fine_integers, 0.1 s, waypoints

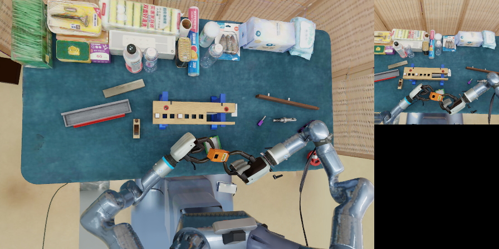R 259 -51 197, 48 74 -47, -88 38 -29, 29, tips -18 96 116, -36 120 140, -40 78 98, -55 78 85, -68 79 71. L 277 8 185, -31 -94 13, 92 -27 27, 35, tips -6 96 120, 12 124 147, 17 79 86, 33 80 75, 51 81 70. Camera 352 246 948, 4 -20 -98, -1 -98 20
25866,-5118,19665,-12899,16402,4048,2898,-1769,9642,11626,-3566,11970,14029,-3970,7834,9847,-5453,7757,8456,-6831,7919,7075,27726,800,18549,13968,7395,-13051,3528,-561,9603,11961,1206,12362,14746,1670,7927,8640,3281,8022,7516,5117,8072,7047

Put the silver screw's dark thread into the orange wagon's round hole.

25200,-7197,19279,-12928,16374,3961,3872,-1789,9613,11680,-3571,12030,14045,-3969,7834,9845,-5452,7757,8454,-6830,7919,7075,27687,782,18557,13919,7538,-13025,0,-547,9565,12032,1203,12220,14714,1669,7927,8639,3281,8022,7516,5115,8073,7041
